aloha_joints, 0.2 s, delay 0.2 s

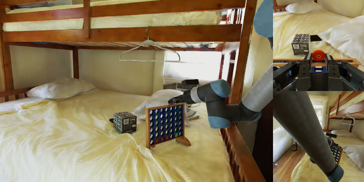R joints -211 -64 122 -212 -73 -8, 663 -162 264, 89 -20 -41, -22 -98 0, 29. Camera 187 589 484, 70 -69 -19, -69 -72 3
[-3.688, -1.122, 2.130, -3.702, -1.275, -0.140, 0.34]

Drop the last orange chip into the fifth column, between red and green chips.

[-3.688, -1.126, 2.129, -3.702, -1.275, -0.140, 0.00]
